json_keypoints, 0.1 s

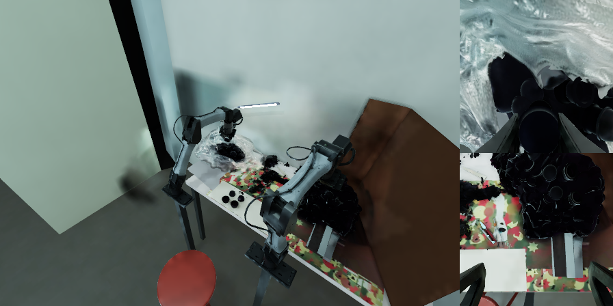R 279 -351 326, 49 1 -87, 1 -100 -1, 98. L 456 291 181, 25 25 -93, 34 -93 -16, 36. Camera -382 -388 881, 63 49 -61, 62 -79 0
{"right": {"points": [219.6, -352.3, 430.0, 278.3, -291.6, 326.3, 279.2, -409.8, 325.0]}, "left": {"points": [425.6, 261.2, 293.4, 465.4, 265.2, 176.8, 446.3, 317.4, 185.7]}}

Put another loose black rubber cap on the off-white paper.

{"right": {"points": [219.5, -352.3, 430.1, 278.3, -291.5, 326.5, 279.2, -409.7, 325.1]}, "left": {"points": [351.8, 233.7, 312.0, 389.4, 228.4, 195.3, 383.1, 279.0, 202.3]}}
